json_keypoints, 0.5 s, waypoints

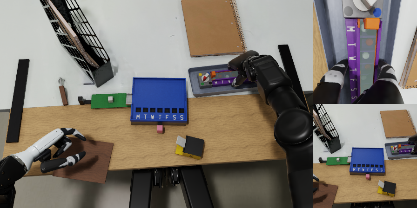R 635 -211 15, 15 1 -99, 98 13 15, 50, tips 10 35 210, 15 98 204, -3 54 137, -25 64 135, -47 75 135. L 359 249 111, 6 -97 -23, 96 12 -25, 36, tips 7 47 189, 16 135 185, 25 88 133, 47 95 126, 69 106 120. Camera 119 51 891, 42 0 -91, -1 -100 0
{"right": {"points": [617.0, -212.6, 134.0, 600.6, -215.6, 10.1, 669.4, -206.5, 20.7], "thumb": [10.1, 34.5, 210.4], "index": [15.2, 98.3, 203.6], "middle": [-2.6, 54.5, 137.4], "ring": [-25.4, 63.6, 135.4], "little": [-47.4, 74.8, 135.2]}, "left": {"points": [351.7, 365.9, 139.2, 385.7, 252.7, 104.3, 332.2, 246.1, 118.3], "thumb": [6.9, 46.6, 188.7], "index": [16.1, 134.7, 185.2], "middle": [25.2, 88.3, 133.3], "ring": [47.0, 95.1, 125.8], "little": [68.8, 106.4, 120.1]}}

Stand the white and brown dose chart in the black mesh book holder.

{"right": {"points": [614.2, -211.4, 159.5, 594.1, -216.3, 34.8, 671.5, -205.1, 47.0], "thumb": [10.3, 33.0, 210.3], "index": [15.2, 98.5, 203.6]}, "left": {"points": [303.2, 357.4, 107.5, 358.9, 247.9, 99.2, 309.2, 235.1, 120.0], "thumb": [7.1, 47.8, 189.2], "index": [16.2, 133.8, 185.1], "ring": [47.0, 95.1, 125.7]}}
